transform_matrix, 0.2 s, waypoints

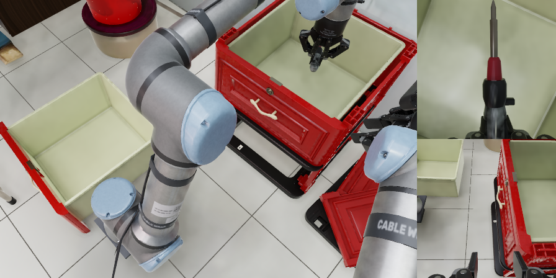R 416 -92 578, 4 63 -78, 100 -1 4, 42. L 662 142 421, 0 0 -100, 43 -90 0, 21. Camera -36 -115 1119, 36 36 -86, 71 -71 0
right matrix: -0.019 0.999 0.036 0.416 0.779 -0.008 0.626 -0.092 0.626 0.040 -0.779 0.578; gripper: 0.042
left matrix: 0.900 0.435 0.002 0.662 0.435 -0.900 0.002 0.142 0.003 -0.001 -1.000 0.421; gripper: 0.021

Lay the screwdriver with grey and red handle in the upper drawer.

left matrix: 0.901 0.435 0.001 0.661 0.435 -0.901 0.003 0.142 0.002 -0.002 -1.000 0.395; gripper: 0.000
